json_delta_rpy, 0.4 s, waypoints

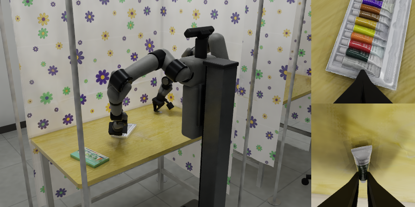R 529 -154 19, 35 13 -93, -33 94 1, 11. L 346 260 25, 51 -40 -76, -62 -78 -2, 0. Camera -1088 1146 823, 73 -59 -34, -63 -78 0

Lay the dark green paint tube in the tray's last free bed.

{"right": {"position": {"x": -4.3, "y": -6.2, "z": 2.2}, "rotation": {"roll": -0.8, "pitch": 0.7, "yaw": -1.0}, "grip": 0.05}, "left": {"position": {"x": -4.3, "y": -0.1, "z": -3.0}, "rotation": {"roll": 0.1, "pitch": 1.3, "yaw": 0.6}}}
